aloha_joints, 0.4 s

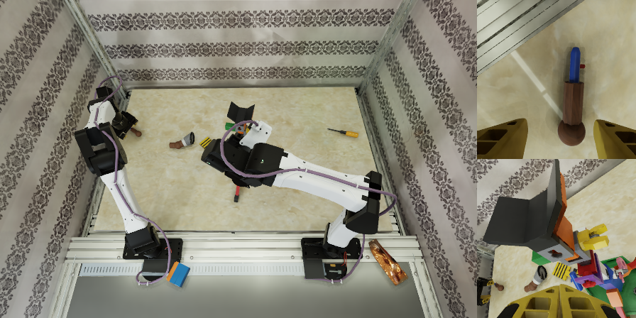R joints 71 93 98 -61 54 88, 246 0 330, 87 5 -49, -25 -80 -54, 0. L joints 24 133 109 -50 4 -36, 485 481 52, 29 4 -96, 80 -56 21, 49. Camera -173 -11 966, 49 2 -87, 0 -100 -2
[0.414, 2.320, 1.907, -0.869, 0.069, -0.624, 0.53, 1.237, 1.628, 1.705, -1.058, 0.946, 1.541, 0.00]

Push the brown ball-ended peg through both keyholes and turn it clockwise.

[0.405, 2.343, 1.931, -0.839, 0.061, -0.623, 0.53, 1.237, 1.628, 1.705, -1.058, 0.946, 1.541, 0.00]
